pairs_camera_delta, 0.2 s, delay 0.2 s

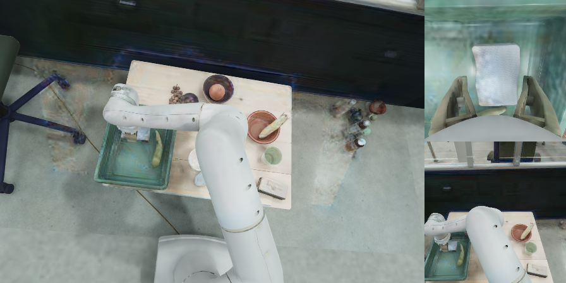R -320 -46 1028, -12 29 95, 11 -95 30, 84. Camera 1054, 13 -28 -95

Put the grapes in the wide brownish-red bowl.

position x=+53 y=-76 z=-56 rotation rx=-2.5 ry=+6.6 rz=+23.1 grip=+1
